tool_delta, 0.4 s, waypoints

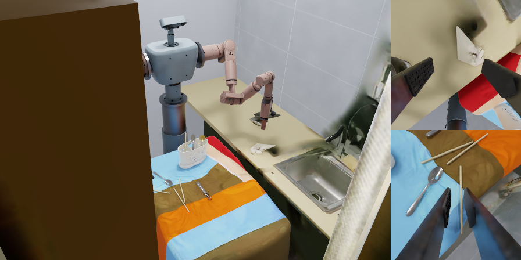R -241 1259 1376, 56 82 -12, -24 2 -97, 20. L 431 1179 1787, 1 100 -2, -33 -2 -94, 82. Camera 1334, 0 56 83, 100 0 0

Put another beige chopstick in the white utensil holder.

R472511512499500500500 L500500500500500500500
